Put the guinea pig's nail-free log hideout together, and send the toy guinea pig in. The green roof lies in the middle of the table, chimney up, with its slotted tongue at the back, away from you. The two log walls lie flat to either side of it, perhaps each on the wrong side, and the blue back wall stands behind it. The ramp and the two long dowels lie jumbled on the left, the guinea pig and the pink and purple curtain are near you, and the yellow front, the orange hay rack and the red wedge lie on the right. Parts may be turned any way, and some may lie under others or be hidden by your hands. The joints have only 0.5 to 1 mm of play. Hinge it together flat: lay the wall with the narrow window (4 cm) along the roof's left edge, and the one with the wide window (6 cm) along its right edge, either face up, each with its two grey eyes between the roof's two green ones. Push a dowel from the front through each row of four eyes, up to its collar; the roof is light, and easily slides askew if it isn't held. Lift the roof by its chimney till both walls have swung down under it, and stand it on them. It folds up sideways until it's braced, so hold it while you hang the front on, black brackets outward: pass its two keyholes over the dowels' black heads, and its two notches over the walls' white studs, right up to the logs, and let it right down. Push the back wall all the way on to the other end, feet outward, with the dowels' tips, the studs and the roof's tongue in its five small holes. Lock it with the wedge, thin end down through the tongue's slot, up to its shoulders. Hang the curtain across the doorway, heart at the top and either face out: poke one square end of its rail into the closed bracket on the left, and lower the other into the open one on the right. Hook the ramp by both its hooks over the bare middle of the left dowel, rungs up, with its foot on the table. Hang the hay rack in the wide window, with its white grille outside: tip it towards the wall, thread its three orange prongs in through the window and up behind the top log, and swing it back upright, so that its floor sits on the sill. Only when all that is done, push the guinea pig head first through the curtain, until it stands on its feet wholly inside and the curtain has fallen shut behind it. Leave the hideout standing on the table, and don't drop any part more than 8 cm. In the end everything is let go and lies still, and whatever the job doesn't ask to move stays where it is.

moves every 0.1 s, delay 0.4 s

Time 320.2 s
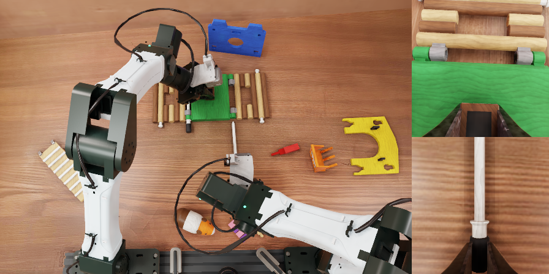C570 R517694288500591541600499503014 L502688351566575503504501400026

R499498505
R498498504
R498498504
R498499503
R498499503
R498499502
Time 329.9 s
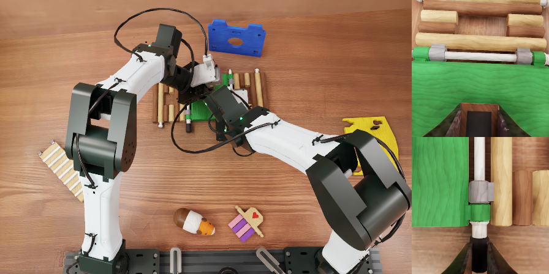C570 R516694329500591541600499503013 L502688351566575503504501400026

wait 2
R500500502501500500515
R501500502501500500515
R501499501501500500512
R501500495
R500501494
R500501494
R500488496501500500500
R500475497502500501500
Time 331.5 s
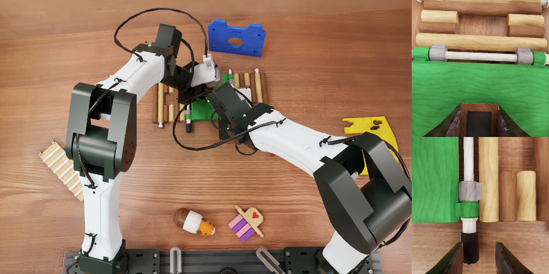C570 R519690329501592540600498502027 L502688351566575503504501400026

R528484496
R527487494497497500510 L501493502501500500490
R531490492495497499510 L501486504503500499490
R538489493495497499505 L501479506504500499490
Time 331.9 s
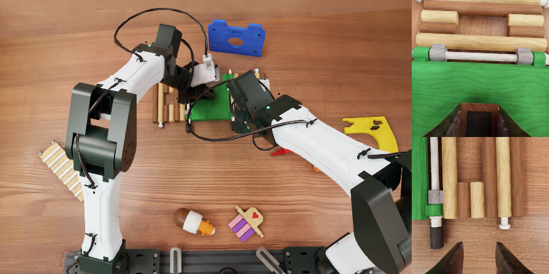C570 R530681330504591541600496500027 L502688351566575503504501400026

R528489495497497500500 L501477507505500499490
R528492495496497500510 L502473508505500499490
R531494494494496500510 L502469507505500499490
R538493496493497500505 L502464508505500499490
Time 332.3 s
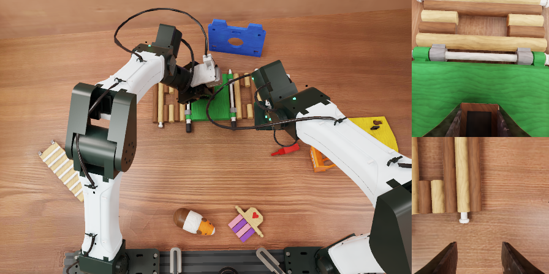C570 R541678329507593536600493499037 L502688351566575503504501400026

R526491500497497501500 L502463509505499498490
R524487503499496503511 L503459510506498497490
R528487501498496503511 L504455511506498496490
R536487501498497503505 L504450510506497496490
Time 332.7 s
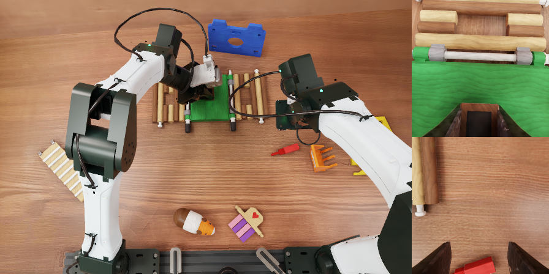C570 R554677327510595528599490499046 L502688350565576502503500400026

R526487503500496503500 L505449511506497495490
R525489501500496504510 L506445511507497495490
R528492499499496504510 L506440511507497494490
R535493498499496505505 L506436512508497494490
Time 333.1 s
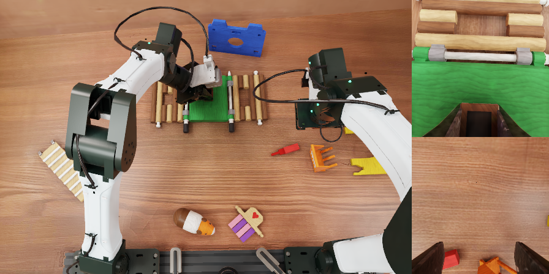C570 R564677326511597522599489500057 L501688350564577501501500400026

R526494499500496504500 L508436513509497493490
R525497498500495504500 L509435514509497492490
R527500495499495505500 L509433514509498492490
R534502493499496505500 L510432514509498491490
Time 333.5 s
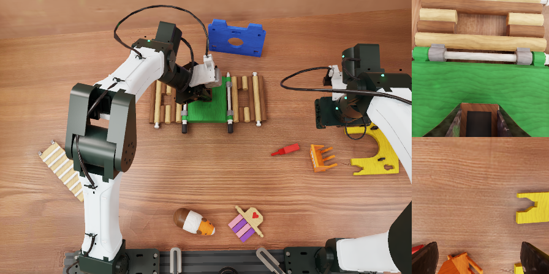C570 R578675325510598518600490500067 L500687349562578499501497400026

R525502496500496505500 L510434515510498491490
R523505495500495505500 L510435514510497491490
R525506494501496505500 L510435514510497491490
R533508492501497504500 L510433513510498491490
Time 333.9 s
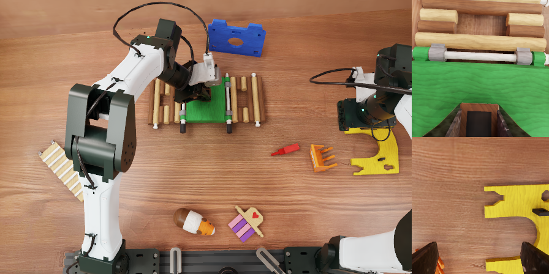C570 R590675323508598517600492500067 L500685348560580497502495400026

R522505496501496504500 L510434514510498490490
R519508493501495504500 L510434514510498490490
R522510490501496504500 L510434513510498490490
R520509490501497504500 L510434513510498490490
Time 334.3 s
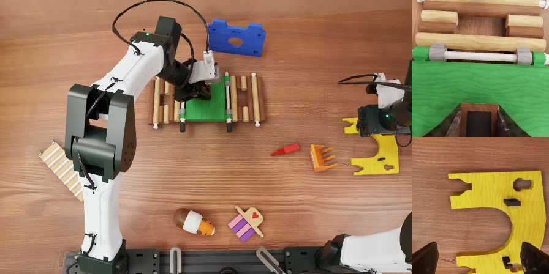C570 R601677319506599515600494500067 L500684348560580497502495400026

R518516488500497505500 L510435512510498490490
R516521488501496505500 L510434512510498490490
R509518490500497505500 L510436512510498490490
R500519494500497505500 L509435512510498490490
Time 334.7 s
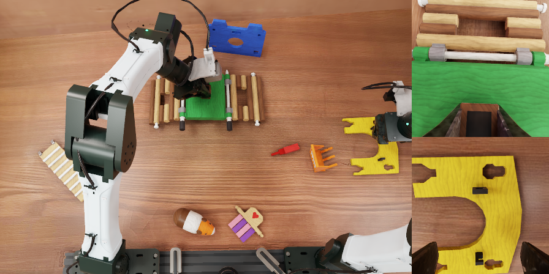C570 R611679315505599514600495501067 L500682349560580496502494400026

R496521501501497504500 L508435511510499490490
R494518501501498505500 L504435509510501490490
R491514497500498505500 L501437508511503490490
R491509497500499505500 L496440506511506489490
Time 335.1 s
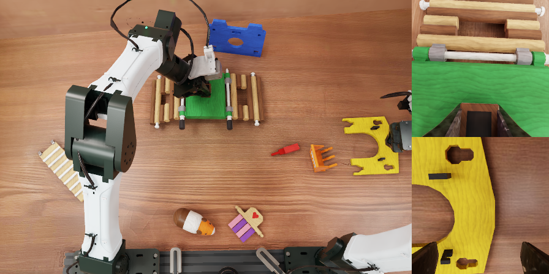C570 R619683312505599515600495501067 L500680349560580496502494400026

R491508497500499505500 L494442506511507489490
R492507497500500505500 L496445508511506489490
R492507497500500505500 L499452509511505489490
R493507497500500504500 L501458507509504489490
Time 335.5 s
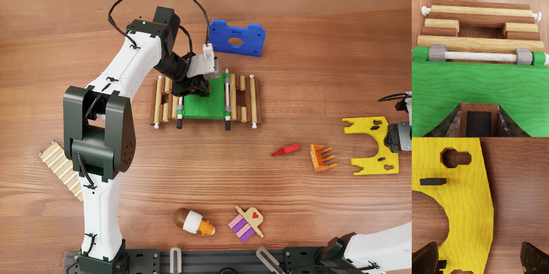C570 R620686313505599516600495503067 L499677347559580493499492400026

R495505498 L501462506507504489490
R497503499 L501464506506503490490
L501466506506502490490
L502467507506501490490
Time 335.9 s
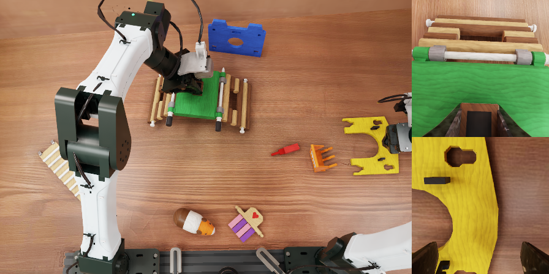C570 R618687313502599516600497503067 L495673346559580490490495401026

L504466508506500490490
L505466510506498490490
L506466510506497490490
L506466510505497491490
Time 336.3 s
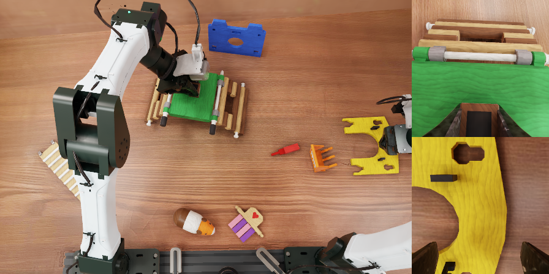C570 R617688313500599516600499503067 L493672344559580486484495401026

L507466509505496491490
L506469508504497491490
L506476505503497493490
L505478504503498495490
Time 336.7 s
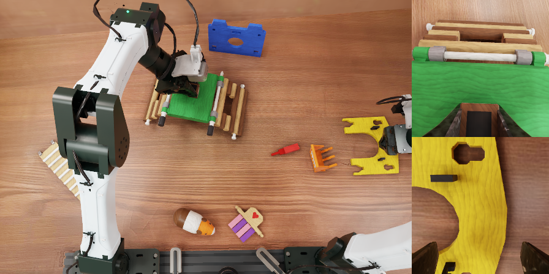C570 R617688313500599516600499504067 L492672344559579486482496402026

L504483501502498497490
L503486501502499498490
L501489500
L501493500
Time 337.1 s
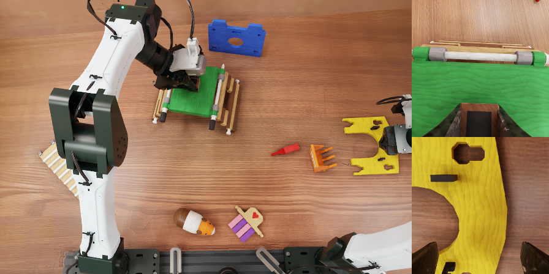C570 R617688313500599516600499504067 L493668346564576488483499401026

L500497500
hold
hold
hold
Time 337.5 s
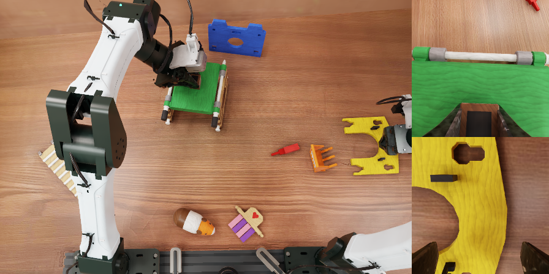C570 R617688313500599516600499504067 L493665346566575490485500401026

hold
hold
hold
hold
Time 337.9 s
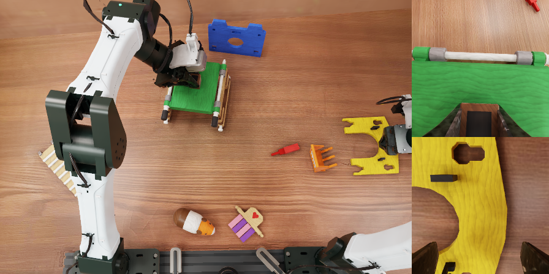C570 R617688313500599516600499503067 L494664346566575490485500401026

hold
hold
hold
hold
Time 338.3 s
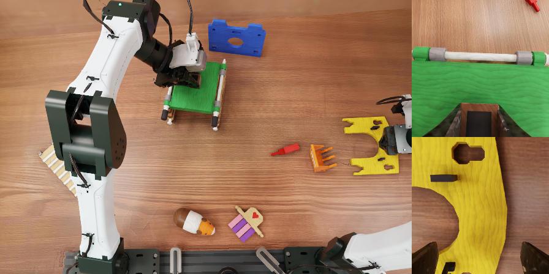C570 R617688313500599516600499503067 L494664346566575490485500401026

hold
hold
hold
hold
